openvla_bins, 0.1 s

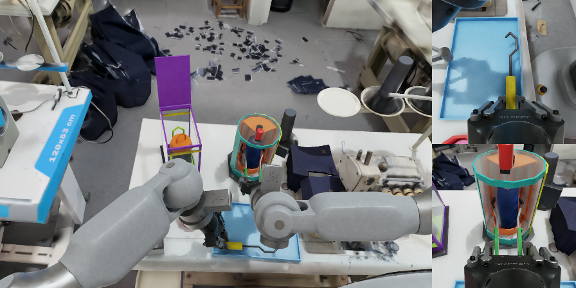R 107 99 933, -3 -15 99, 99 9 5, 49. L 29 266 858, 36 60 71, -5 77 -63, 18. Camera 854, 8 -63 -78

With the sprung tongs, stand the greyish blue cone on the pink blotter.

128 128 128 128 128 128 20 128 128 128 128 128 128 74
